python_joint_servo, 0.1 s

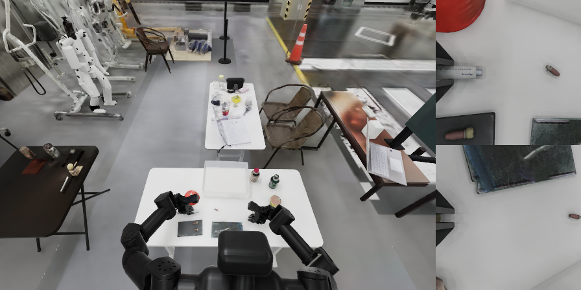R joints -21 -33 41 -90 8 36 55, 441 -142 19, 13 48 -86, 97 -25 1, 10. L joints -39 46 -61 -74 6 17 -57, 472 254 21, 6 -42 -91, -99 -13 0, 16. Camera -51 77 1263, 68 1 -74, 4 -100 2
right.servo_j([-0.365, -0.581, 0.717, -1.579, 0.134, 0.634, 0.963])
right.gripper.move(0.010)
left.servo_j([-0.678, 0.810, -1.064, -1.287, 0.100, 0.299, -0.993])
left.gripper.move(0.016)

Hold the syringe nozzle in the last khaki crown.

right.servo_j([-0.362, -0.602, 0.704, -1.649, 0.130, 0.685, 0.985])
right.gripper.move(0.000)
left.servo_j([-0.681, 0.831, -1.059, -1.339, 0.107, 0.334, -1.002])
left.gripper.move(0.000)
